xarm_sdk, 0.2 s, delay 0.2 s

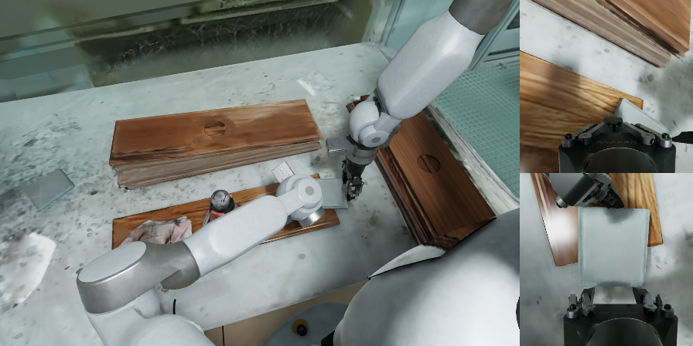R 349 -254 37, -3 -5 -100, 89 -46 0, 60. L 416 -145 35, 38 -43 -81, -4 -89 46, 0. Camera 88 196 809, 49 -27 -83, -50 -87 -1
right.set_servo_cartesian([349.0, -253.8, 37.2, -179.8, 3.2, 62.4])
right.set_gripper_position(503)
left.set_servo_cartesian([415.8, -144.8, 35.3, 150.8, -21.0, 9.0])
left.set_gripper_position(0)

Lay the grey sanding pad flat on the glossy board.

right.set_servo_cartesian([359.2, -219.7, 36.8, -180.0, 3.1, 62.7])
left.set_servo_cartesian([424.0, -112.0, 35.8, 150.6, -21.1, 8.9])
